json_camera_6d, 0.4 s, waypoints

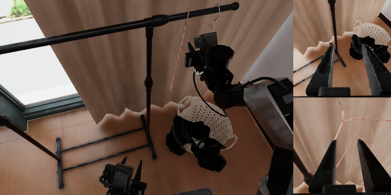R 168 -188 697, -20 -77 60, 98 -20 7, 28. L -41 191 580, 24 -58 78, 97 22 -14, 38. Camera 1001, 0 -50 -87
{"right": {"position": [0.168, -0.188, 0.697], "rotation": [-0.063, -0.606, -0.793, 0.977, -0.200, 0.075], "gripper": 0.028}, "left": {"position": [-0.041, 0.191, 0.580], "rotation": [0.093, -0.788, -0.609, 0.966, 0.219, -0.136], "gripper": 0.038}}

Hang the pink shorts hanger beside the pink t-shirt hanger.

{"right": {"position": [0.168, -0.186, 0.695], "rotation": [-0.063, -0.605, -0.794, 0.977, -0.201, 0.075], "gripper": 0.028}, "left": {"position": [-0.041, 0.191, 0.580], "rotation": [0.093, -0.788, -0.609, 0.966, 0.219, -0.136], "gripper": 0.038}}
